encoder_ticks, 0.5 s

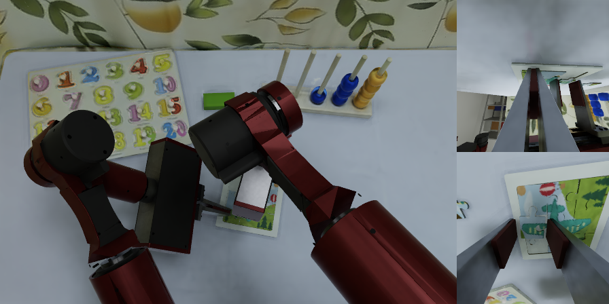R joints 1 136 51 23 -139 -73 -41, 506 37 18, 1 0 -100, -95 31 -1, 36. L joints -129 -137 61 -96 9 126 -80, 455 98 21, -9 -71 -70, 99 -13 1, 0. Camera 327 106 655, 35 -4 -94, -4 -100 3
2061,3595,2633,2313,471,1220,1585,36,584,492,2744,953,2155,3485,1134,0

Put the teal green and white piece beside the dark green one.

2061,3595,2633,2313,471,1221,1585,16,584,492,2744,953,2155,3485,1134,0
